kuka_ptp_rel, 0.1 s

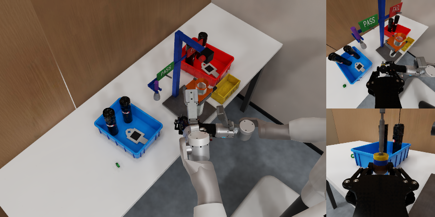R joints 20 -1 -36 -53 11 -24 10, 535 102 79, 76 65 -1, 65 -76 0, 30. L joints -43 54 49 -107 -67 45 4, 511 125 209, 59 -48 -65, -64 -77 0, 29. Camera 168 610 1183, 37 -40 -84, -73 -68 0

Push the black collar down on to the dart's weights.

R: GRIP(0.0)
L: PTP_REL {A1 -0.87, A2 -1.44, A3 0.44, A4 1.20, A5 0.33, A6 0.47, A7 0.09}
L: GRIP(0.0)
